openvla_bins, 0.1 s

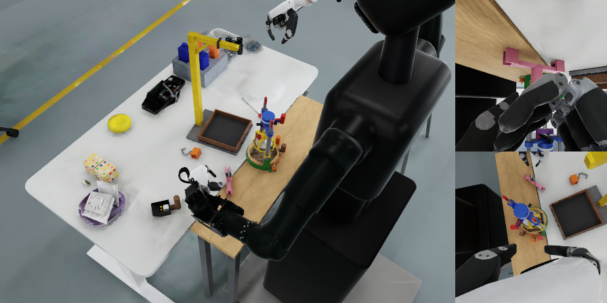R 156 -346 1184, -22 89 40, -69 -43 58, 33, tips -15 117 192, -16 176 201, -26 128 150, -48 134 143, -69 139 137. L -33 95 1290, 71 -2 70, -54 -65 53, 29, tips 58 131 192, 60 182 201, 60 135 146, 80 139 136, 101 145 128. Camera 1143, 0 -62 -78

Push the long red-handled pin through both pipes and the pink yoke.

128 128 128 128 128 128 96 128 128 128 128 128 128 128 128 128 128 128 128 128 128 128 129 128 132 129 130 130 90 128 128 128 128 128 128 128 128 128 128 128 128 128 128 128
